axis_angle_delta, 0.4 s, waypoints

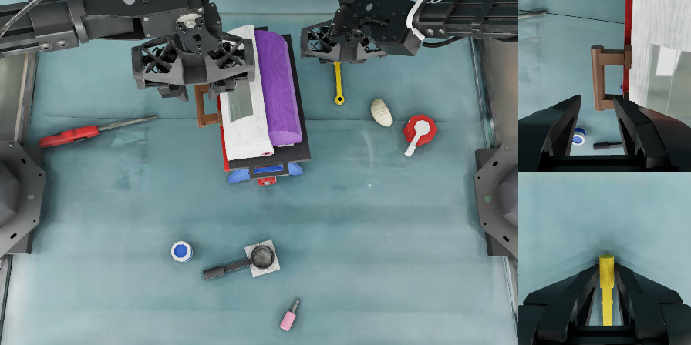R 282 -144 17, 28 0 -96, 1 -100 0, 11. L 125 91 186, 1 6 -100, 12 -99 -6, 28. Camera -155 2 783, 26 0 -97, 1 -100 0

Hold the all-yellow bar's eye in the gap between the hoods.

right position: -0.9 -0.7 4.0; rotation: -0.24 0.05 0.97 11.6; gripper: 0.0
left position: 0.0 0.0 0.0; rotation: 0.98 0.22 0.05 0.1; gripper: 3.0
